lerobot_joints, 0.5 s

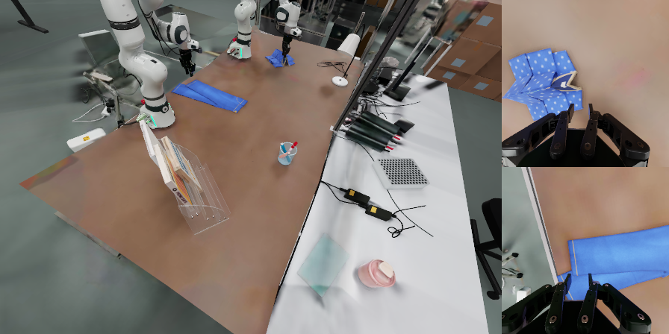R joints 87 -3 17 -153 2 149 23, -90 -125 99, 2 -1 -100, 98 -20 2, 41. L joints 4 -9 0 -160 1 149 -35, 373 558 111, -1 1 -100, 62 -79 -1, 33. Camera 857 -1154 869, -20 55 -81, 89 45 9
{"right_j1.pos": 86.5, "right_j2.pos": -3.2, "right_j3.pos": 16.5, "right_j4.pos": -152.9, "right_j5.pos": 2.2, "right_j6.pos": 149.5, "right_j7.pos": 23.4, "right_grip.pos": 48, "left_j1.pos": 3.8, "left_j2.pos": -9.2, "left_j3.pos": -0.3, "left_j4.pos": -159.7, "left_j5.pos": 0.9, "left_j6.pos": 149.3, "left_j7.pos": -35.2, "left_grip.pos": 38}

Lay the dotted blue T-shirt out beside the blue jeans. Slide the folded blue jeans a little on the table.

{"right_j1.pos": 87.7, "right_j2.pos": -0.8, "right_j3.pos": 17.9, "right_j4.pos": -150.8, "right_j5.pos": 2.2, "right_j6.pos": 150.6, "right_j7.pos": 26.5, "right_grip.pos": 47, "left_j1.pos": 4.2, "left_j2.pos": -6.7, "left_j3.pos": -0.2, "left_j4.pos": -161.5, "left_j5.pos": 0.2, "left_j6.pos": 154.3, "left_j7.pos": -37.4, "left_grip.pos": 38}
